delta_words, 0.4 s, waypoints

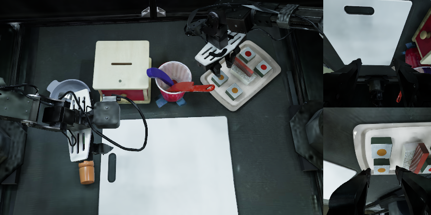R 174 794 415, 19 95 -22, 77 -1 64, 34. L -126 706 199, 51 86 3, -7 0 100, 57. Camera 866, 0 94 35, 100 0 0

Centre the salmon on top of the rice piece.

R right 34 up 28 near 2 tipaway 15 ccw 1 tipleft 13 close 2 L away 1 cw 1 open 2
